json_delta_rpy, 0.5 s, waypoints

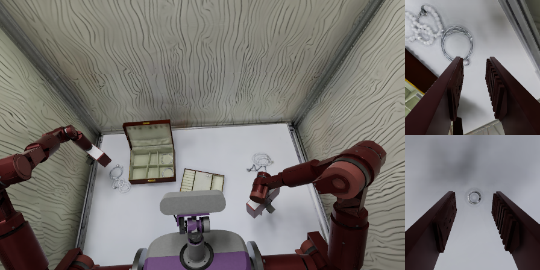R 230 -304 76, -22 -17 -96, -60 80 0, 33. L 501 459 121, 0 0 -100, 61 79 0, 20. Camera 52 -20 1142, 48 -2 -87, -6 -100 -1

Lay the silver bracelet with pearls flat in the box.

{"left": {"position": {"x": 4.5, "y": -26.4, "z": -73.2}, "rotation": {"roll": -0.3, "pitch": -0.2, "yaw": -23.7}}}
